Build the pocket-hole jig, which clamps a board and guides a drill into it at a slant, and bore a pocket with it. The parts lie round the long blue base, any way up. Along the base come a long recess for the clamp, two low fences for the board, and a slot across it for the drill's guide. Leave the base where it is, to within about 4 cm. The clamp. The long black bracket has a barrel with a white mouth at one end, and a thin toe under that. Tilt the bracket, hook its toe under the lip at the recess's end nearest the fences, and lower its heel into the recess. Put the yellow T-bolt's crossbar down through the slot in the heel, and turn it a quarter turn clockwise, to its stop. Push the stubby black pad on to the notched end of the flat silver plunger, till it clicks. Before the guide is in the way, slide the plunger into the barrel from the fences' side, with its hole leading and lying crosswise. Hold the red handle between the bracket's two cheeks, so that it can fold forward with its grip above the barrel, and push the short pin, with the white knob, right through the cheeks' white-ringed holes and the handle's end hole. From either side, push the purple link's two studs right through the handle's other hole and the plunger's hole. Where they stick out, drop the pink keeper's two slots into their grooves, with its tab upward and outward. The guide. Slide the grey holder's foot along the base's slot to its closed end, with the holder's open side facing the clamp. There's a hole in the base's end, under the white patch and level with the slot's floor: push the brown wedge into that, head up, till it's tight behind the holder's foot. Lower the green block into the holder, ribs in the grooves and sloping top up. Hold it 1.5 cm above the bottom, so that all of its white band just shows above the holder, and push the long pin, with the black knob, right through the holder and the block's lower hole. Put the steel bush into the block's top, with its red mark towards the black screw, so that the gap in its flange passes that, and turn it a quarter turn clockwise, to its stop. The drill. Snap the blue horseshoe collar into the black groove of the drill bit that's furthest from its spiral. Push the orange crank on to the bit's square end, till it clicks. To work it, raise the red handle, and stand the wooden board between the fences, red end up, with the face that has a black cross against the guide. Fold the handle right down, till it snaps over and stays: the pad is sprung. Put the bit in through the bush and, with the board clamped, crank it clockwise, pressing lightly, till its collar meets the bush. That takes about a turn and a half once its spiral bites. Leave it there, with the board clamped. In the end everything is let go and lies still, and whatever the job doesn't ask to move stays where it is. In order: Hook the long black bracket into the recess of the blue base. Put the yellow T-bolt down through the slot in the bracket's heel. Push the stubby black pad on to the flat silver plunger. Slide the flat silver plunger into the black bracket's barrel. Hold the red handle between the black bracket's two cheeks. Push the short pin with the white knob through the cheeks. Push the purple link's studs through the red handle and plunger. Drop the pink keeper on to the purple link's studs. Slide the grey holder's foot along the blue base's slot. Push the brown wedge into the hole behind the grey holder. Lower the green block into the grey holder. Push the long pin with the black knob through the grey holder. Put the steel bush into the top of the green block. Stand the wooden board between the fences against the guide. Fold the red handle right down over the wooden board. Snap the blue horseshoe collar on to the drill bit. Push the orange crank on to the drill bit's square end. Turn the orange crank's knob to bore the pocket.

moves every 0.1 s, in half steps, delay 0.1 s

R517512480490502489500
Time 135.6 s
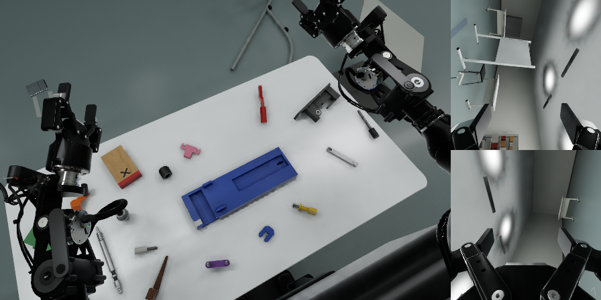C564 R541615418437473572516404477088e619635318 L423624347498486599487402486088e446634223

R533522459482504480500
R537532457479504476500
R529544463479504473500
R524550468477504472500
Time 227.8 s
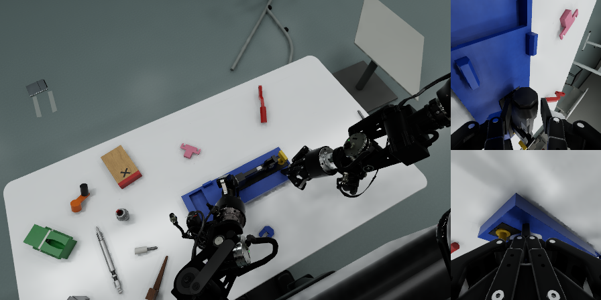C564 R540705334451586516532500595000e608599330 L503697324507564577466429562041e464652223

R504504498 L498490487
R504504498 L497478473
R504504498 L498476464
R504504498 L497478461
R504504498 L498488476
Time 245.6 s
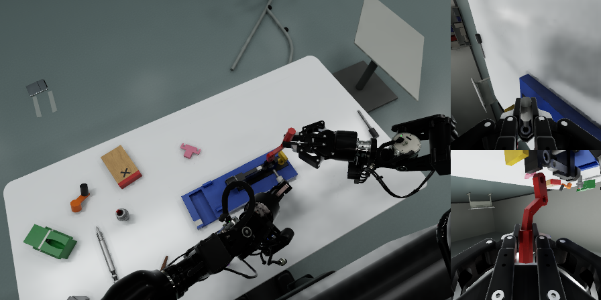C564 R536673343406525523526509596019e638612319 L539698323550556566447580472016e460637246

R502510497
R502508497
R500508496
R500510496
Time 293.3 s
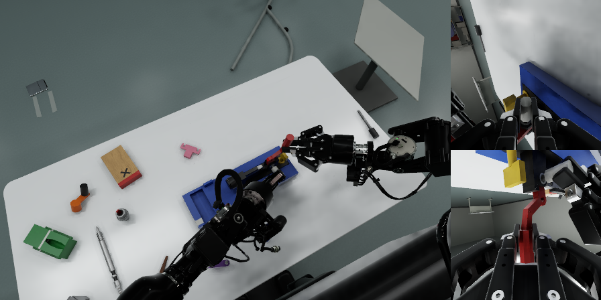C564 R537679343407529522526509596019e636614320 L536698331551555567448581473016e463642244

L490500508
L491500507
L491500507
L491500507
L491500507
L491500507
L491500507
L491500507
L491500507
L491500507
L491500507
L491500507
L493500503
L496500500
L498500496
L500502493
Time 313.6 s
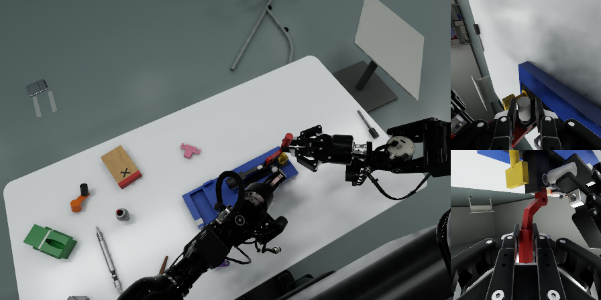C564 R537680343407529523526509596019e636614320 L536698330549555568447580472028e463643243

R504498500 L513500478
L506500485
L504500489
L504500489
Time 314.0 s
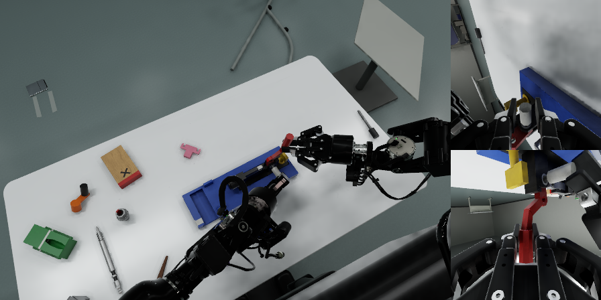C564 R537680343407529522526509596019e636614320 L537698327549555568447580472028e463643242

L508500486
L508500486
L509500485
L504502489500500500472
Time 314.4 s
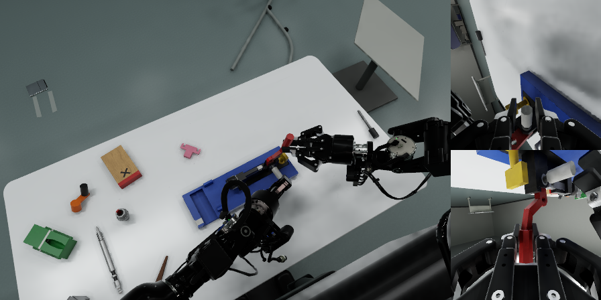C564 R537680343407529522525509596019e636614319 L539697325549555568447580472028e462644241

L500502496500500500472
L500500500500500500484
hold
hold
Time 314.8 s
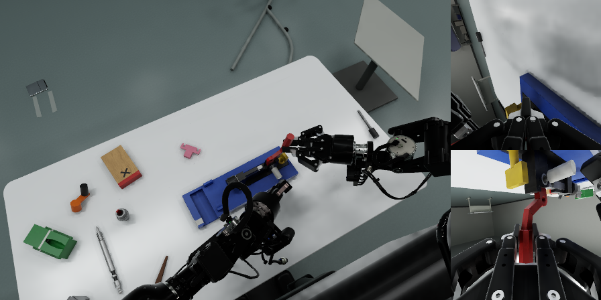C564 R537680343407529522526509596019e636614319 L539698324549555567447580472000e462644240

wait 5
L497500505
L494502510
L493500512
L497498510
L497498510
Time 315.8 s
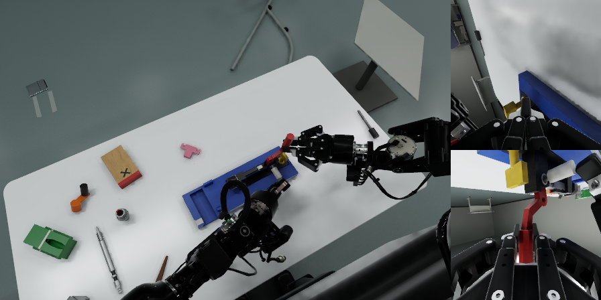C564 R537680343407529522526509596019e636614319 L538698326549556567447580472000e462644241

L496498511
L493496512
L490496513
L489496514
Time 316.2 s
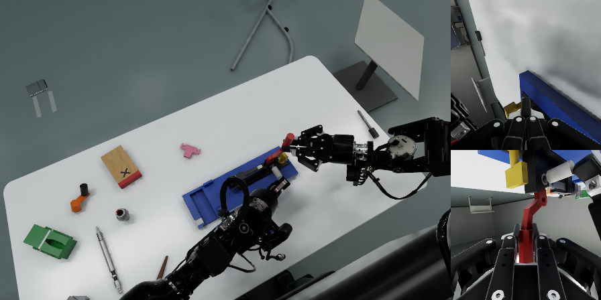C564 R537680343407529522526509596019e636614319 L538698326550556566447580472000e463643242

L489496514
L490496513
L488496512
L488496512
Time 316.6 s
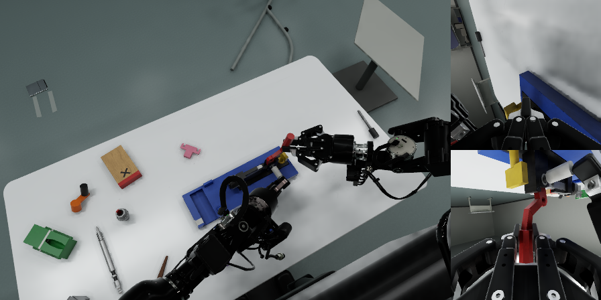C564 R537680343407529522526509596019e636614319 L538698327550556566447580472000e463643242

L488496512
L488496512
L488496512
L488496512
L488496512
L488496512
L488496512
L488496512
L488496512
L488494509
L490494506
L488494505
L491494504
L492494502
L492494502
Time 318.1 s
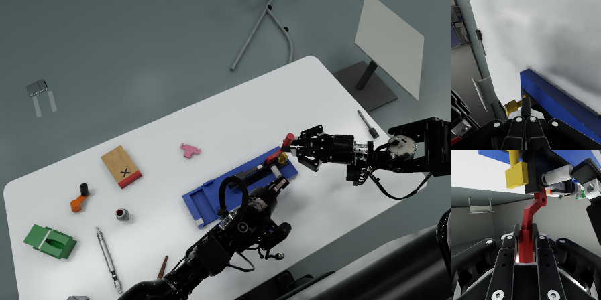C564 R537680343407529522526509596019e636614319 L538697326550556567447580472000e462643242

L493496503
L493498503
L495498504
L495500504
L495500504
L495500504
L495500504
L495500504
L496500502
L496500502
L496500502
L496500502
L496500502
L496500502
L496500502
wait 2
L497500505
L496502507
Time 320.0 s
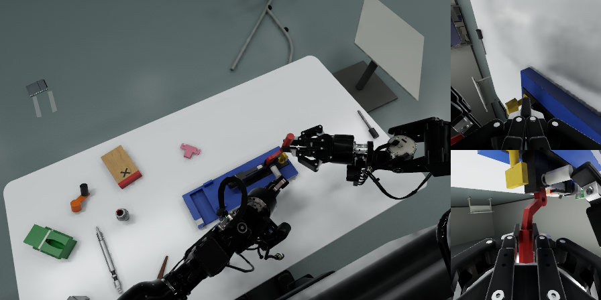C564 R537680343407529522526509596019e636614319 L537697327549555567447580472000e462643242

L497504510
L498504508
L500502504
hold
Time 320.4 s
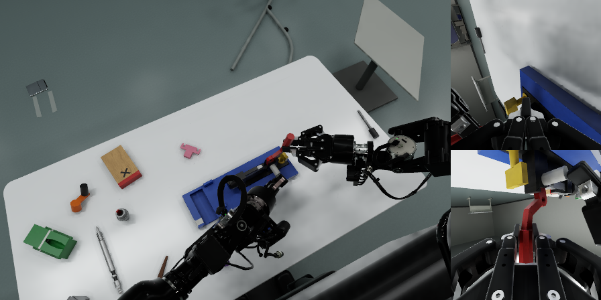C564 R537680343407529522526509596019e636614319 L537698328549555567447580472000e462643242

hold
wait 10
R502500501498500503490 L497482482
R505502503496500507490 L496466460503498499500
R504502505495500509490 L485450463505496499540
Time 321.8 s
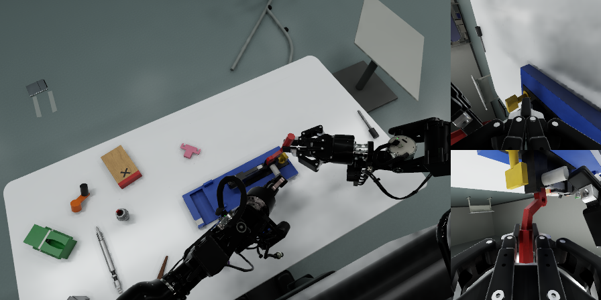C564 R538680343406527522525511596019e636615319 L535693326547554569448581473000e460642240

R502502504496500507490 L475446471507496497540
R502502504499502506490 L468442483508494498540
R502502504498502508490 L463448488508492498540
R502502504496500507490 L463448492511490497539
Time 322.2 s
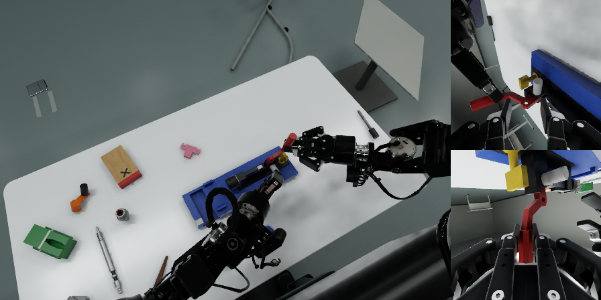C564 R538680344405523521525514596019e636617319 L528682323544549575450583475054e453639234

R502502504497500505490 L459450494512488500525
R504502505497500505490 L457456491513488501510
R504502505496500507490 L451458489513486501500
R504502505496502507490 L450464487513486501500
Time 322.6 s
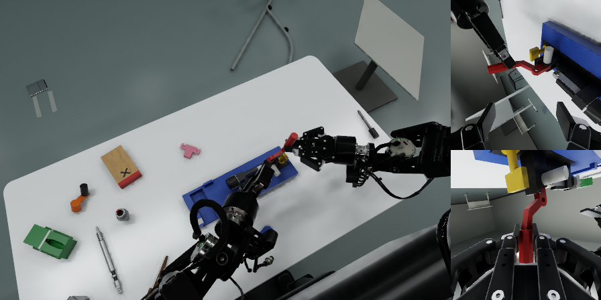C564 R539681344404520520524518596019e636619318 L516671323534541585452585478079e448636227

R502502504e506516490 L449470479514488504500
Re508514491 L446478470512488507500
L447484468510486506500
R501500503502500501514 L453494458509488508500
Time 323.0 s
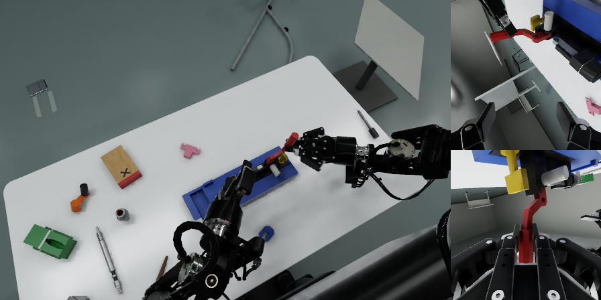C564 R539681344404519521524519595019e636621317 L503664320522531592451585483079e444633218

R501500503502500501511 L455506446506492513500
R500500500500500500509 L458514442504492514500
L467520438504494514500
L478528431501496514500
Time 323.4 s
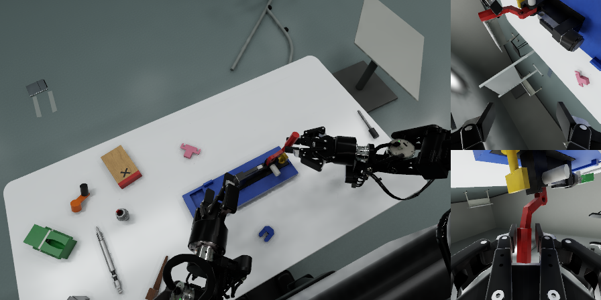C564 R539681344404518521524519595029e637621317 L493664311512526596443581485079e442629208

L482532429498498515500
R513500498 L489536428494500515500
R524496495e523498485 L493538426493500517500
R529494494e526496483 L496538428493500517500e510492448
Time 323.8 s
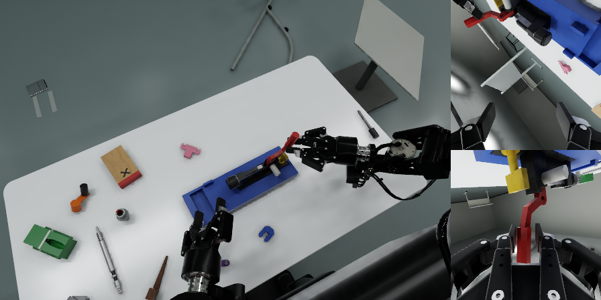C564 R541680344404518521524518595029e638620316 L489669298506527596433572484079e442625199

R530494497 L502542427491502515500e513494447
R528496496 L505544424489504514500
R528496496 L507542425488504516500
R516496496 L509540426487504518500
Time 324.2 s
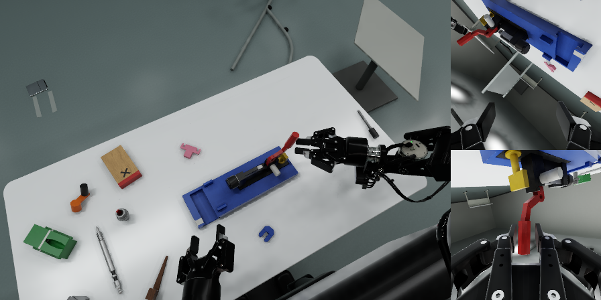C564 R547679343404518521524518595029e642619314 L488676284504531595423562483079e444624190

R505498499 L513540427487504518500e521494449
R501500498 L513538427488504516500e526496444
L515542423484504519500
Re508508491 L518540422483506520500
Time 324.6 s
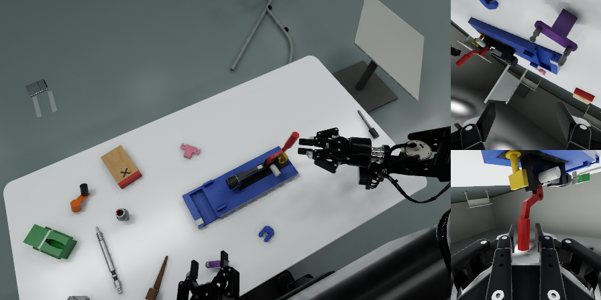C564 R547679343404518521524519595029e643619313 L489682271501537593414548482079e447622181

Re508508491 L517534431487506518500
L519532432485508521500e532490449
L521532429483508525500e541488443
L515524446486502515500
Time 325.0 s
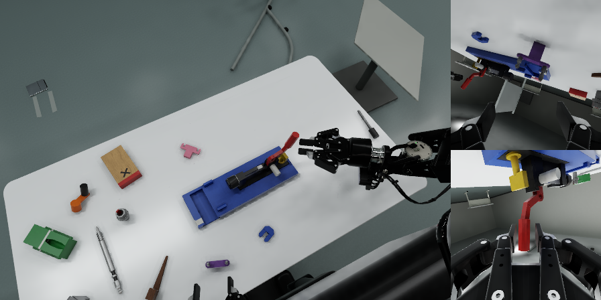C564 R548679343404518521524519595029e643619312 L492687258499544590406530484079e452620174

L516522458488504516500
L516520461489508526500
L514528480486508531500e558512453
L509536505486504531500
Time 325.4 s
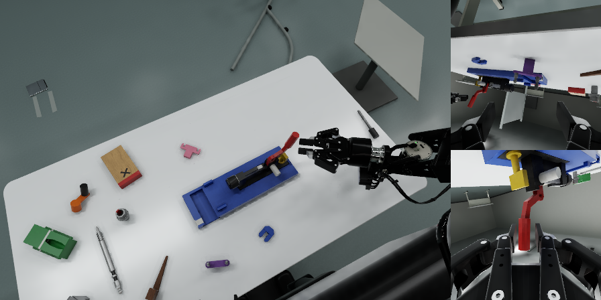C564 R548679343404518521524519595029e643619312 L494691252495550586401510488079e458621168

L504528528493502517500
L502522532
L501514531499500502500e534524490
L503514523e543518482
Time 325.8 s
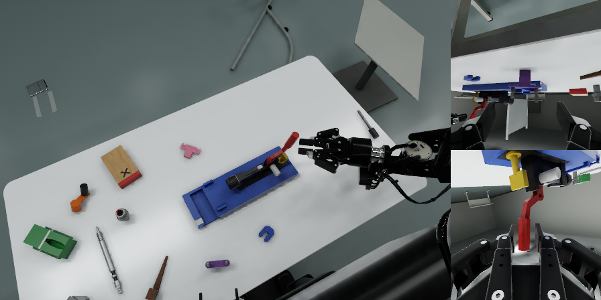C564 R548679343404518521524519595029e644620312 L494696259492552585401501490079e465627165

Re505508491 L502514513
Re505508491 L503512511
L505508512500500500500e531512491
L505508512e539512486
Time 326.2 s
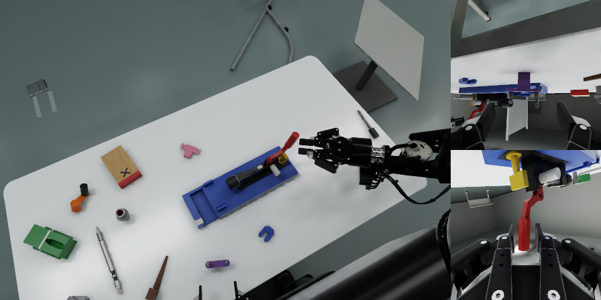C564 R548679343404518521524519595029e644620311 L493698262491551585401500490079e470630163

L505512508
L504510509497500501500
L505504508e519506495
L505500503e518502492
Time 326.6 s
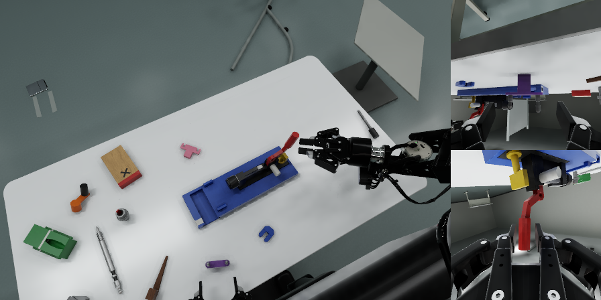C564 R548679343404518521525519595029e644620311 L493699264490551585401499490079e475631162

L507502497
L507502497
L505502499
L505502499
L505500499
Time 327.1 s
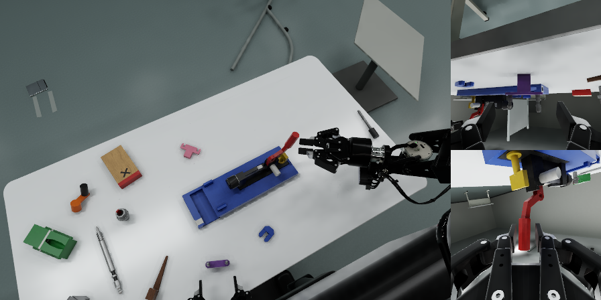C564 R548679343404518521524519595029e644620311 L493700263490552585401499489079e476631161

L504500500
L503500499
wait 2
L498510515
L498518527
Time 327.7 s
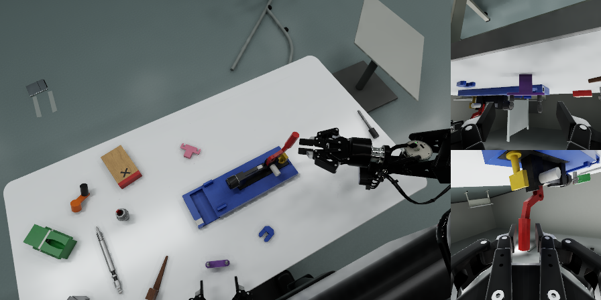C564 R548679343404518521524519595029e644620311 L494700264491553584401500489079e477633162

L495516532
L496510523e520518505
L496508519e522514502
L496510514
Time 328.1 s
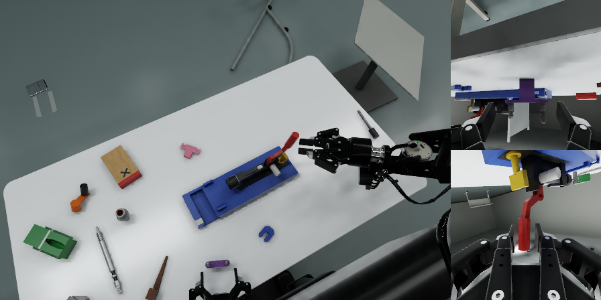C564 R548679343404518521524519595029e644620311 L494703269491552585401500489079e479637164

L496510514
L495508516
L496508514
L496506514
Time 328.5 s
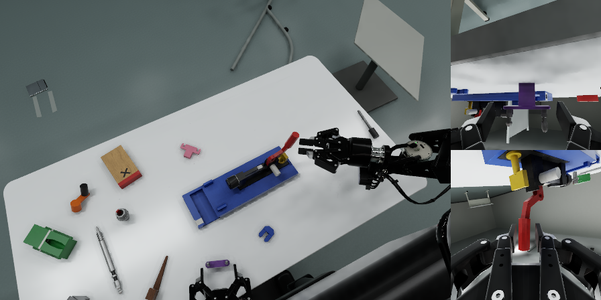C564 R548679343404518521524519595029e644620311 L493705271491552585401500489079e480639165

L497506512
L498502508
Le509500496
Le509498496
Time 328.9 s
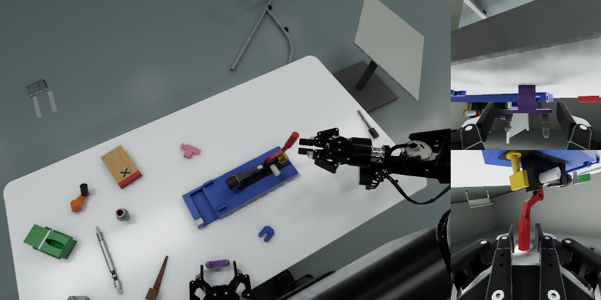C564 R548679343404518521524519595029e644620311 L493705273491552585401500490079e481641166

hold
hold
hold
L498500499500502500460
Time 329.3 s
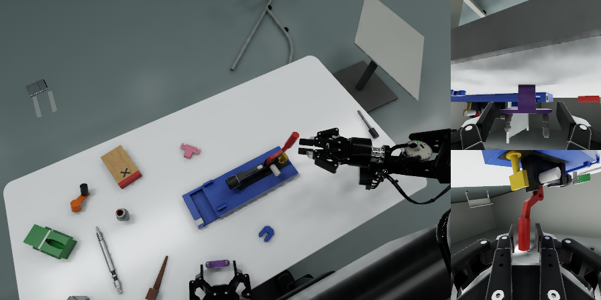C564 R548679343404518521524519595029e644620311 L493705273491552585401500489079e482641166

L498500499500502500460
L498500499500500500460
L500500500500500500460
L500500500500500500460
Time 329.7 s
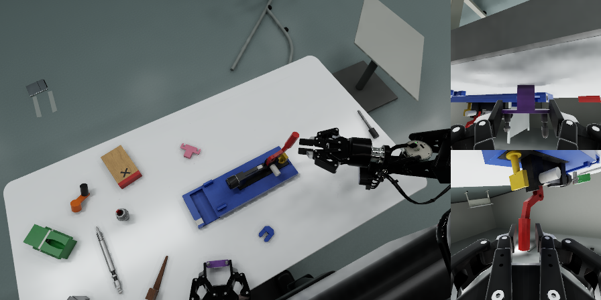C564 R548679343404518521524519595029e644620311 L493706273491552585401500490062e481640166

L500500500500500500460
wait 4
L500486500
L500470500
L500462500
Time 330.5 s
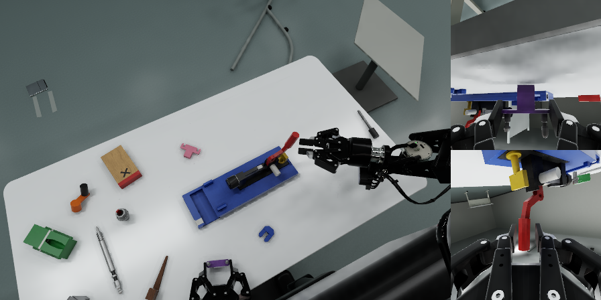C564 R548679343404518521524519595029e644620311 L493703273491552585401500490062e481640165

L500462500
L498478499
L498494499
hold
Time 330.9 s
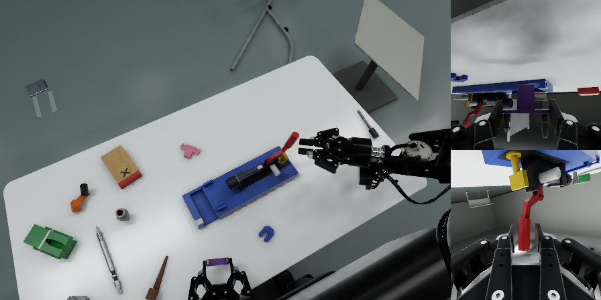C564 R548679343404518521524519595029e644620311 L493698273491552585401500490062e480637164

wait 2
L508472502508508510490
L515444506514518520490
L519442507516522524490
L516454505518522525490
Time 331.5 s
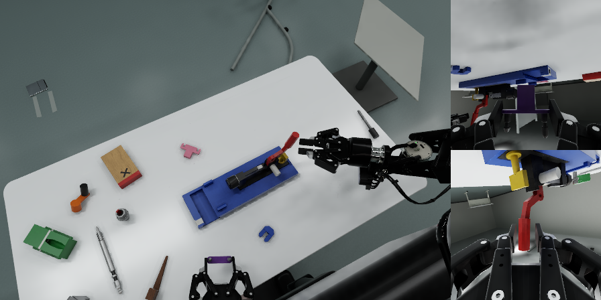C564 R548679343404518521524519595029e644620311 L495689274494544590401488499062e478635163

L514464504518522525490e491484492
L512470503518522525490e491486495
L511472502516522524490
L511476502515522525490
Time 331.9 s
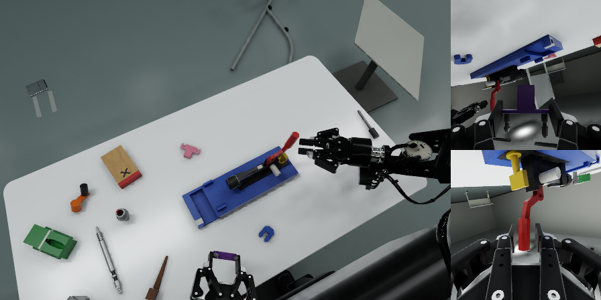C564 R548679343404518521524519595029e644620311 L498682275502531595405470512062e475632163

L510476503517524526490
L508478502517524526490
L505480503517524526490
L505480503517524526490
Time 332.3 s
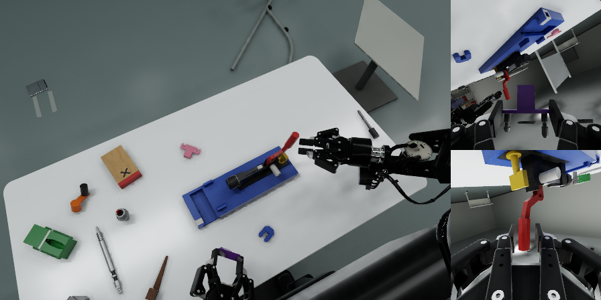C564 R548679343404518521524519595029e644620311 L500677275514521597416451523062e470630164

L505482503514524527490e483492506
L503484502514524527490e483492506
L502486501515524525490
L502488501515524525490
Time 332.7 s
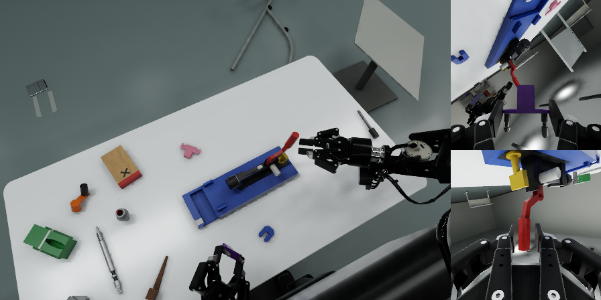C564 R548679343404518521524519595029e644620311 L502674276528514595431434530062e465628166

L502488501514524527490
L500490500514524527490
L500490500514526527490
L498492499513524529490
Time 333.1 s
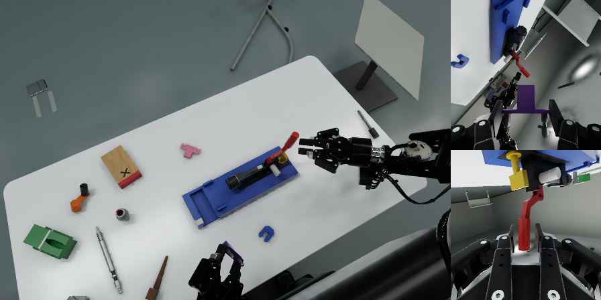C564 R548679343404518521524519595029e644620311 L502672275542512590451419533062e460627169

L497494501513524529490
L498496499513524529490
L496496500513524529490
L497496498511524528490
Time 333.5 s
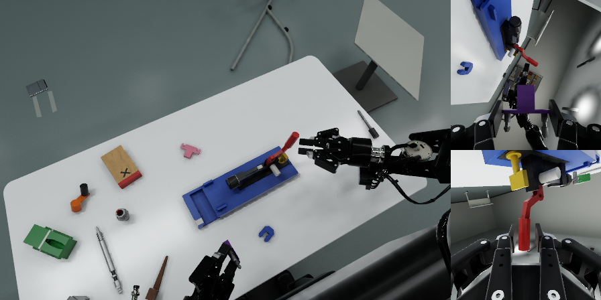C564 R548679343404518521524519595029e644620311 L503671274555514583474409532062e456625172

L494498499511524528490e487496511
L494500499510524529490e489496510
L494502499510524529490
L495502497510524529490
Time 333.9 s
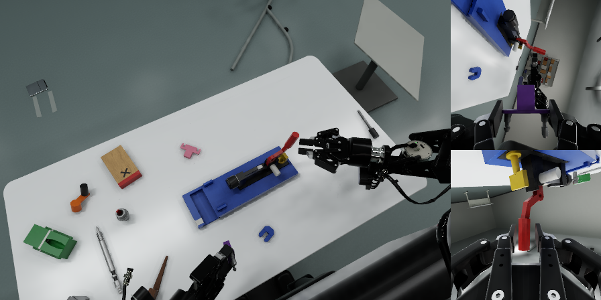C564 R548679343404518521524519595029e644620311 L502671273565520573499404528062e452623174

L492504498512522530490
L490504497512522530490
L490506497510522529490
L490508497509522531490
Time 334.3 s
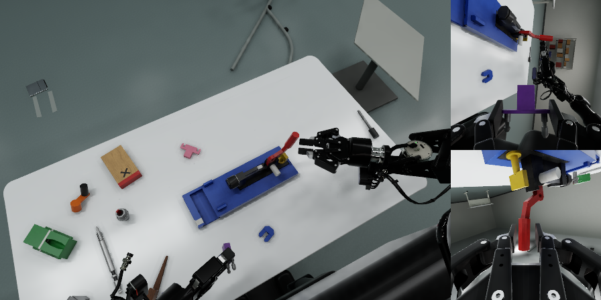C564 R548679343404518521524519595029e644620311 L501673272571530564524405518062e449621177

L490510497509522531490
L491508495508522530490
L490510494508522530490
L488512493509522531490
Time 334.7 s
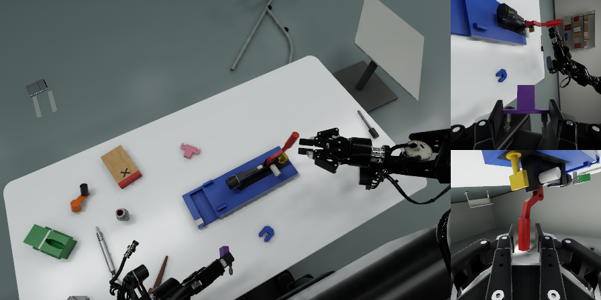C564 R548679343404518521524519595029e644620311 L499676270572543554547412508062e446618180

L487512495509522531490
L490514494508520533490
L488516493508520533490
L486516492508520533490
